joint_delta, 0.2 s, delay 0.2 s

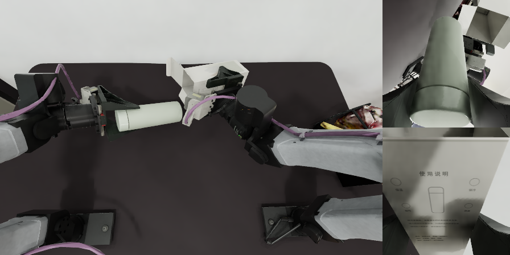R joints 38 95 33 50 12 -74, 384 -93 137, 88 43 -21, 28 -12 95, 66. L joints -2 80 35 -4 57 -73, 265 140 140, 33 -85 -41, 55 -18 81, 61. Camera 55 4 557, 39 -3 -92, -3 -100 2

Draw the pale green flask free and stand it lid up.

R496524549467460669494 L461524767108334745488
